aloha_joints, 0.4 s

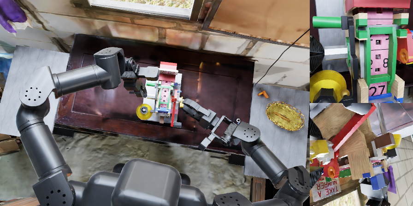R joints -33 -61 72 -94 35 -26 -23, 402 -98 150, 45 88 -12, 25 0 97, 43. L joints -93 39 -107 -98 48 43 -53, 414 88 148, -25 -35 -90, -97 5 24, 0. Camera 148 -8 1376, 19 3 -98, 16 -99 0
[-1.623, 0.679, -1.868, -1.707, 0.838, 0.759, -0.928, 0.00, -0.581, -1.069, 1.254, -1.645, 0.612, -0.445, -0.409, 0.45]

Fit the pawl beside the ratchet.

[-1.591, 0.953, -1.771, -1.910, 1.025, 0.754, -0.712, 0.00, -0.577, -1.161, 1.252, -1.650, 0.642, -0.507, -0.447, 0.45]
